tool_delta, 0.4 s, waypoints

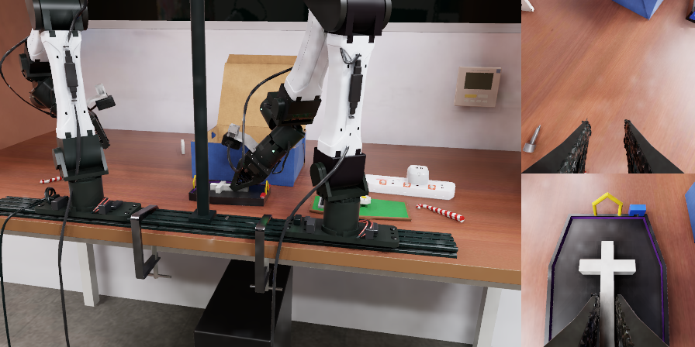R -53 337 958, -67 73 13, 20 0 98, 11. L -389 275 1093, 62 75 21, 32 -1 -95, 27. Camera 367, 0 31 95, 100 -1 0

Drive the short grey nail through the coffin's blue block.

R491503501497495502489 L463446490500489503501
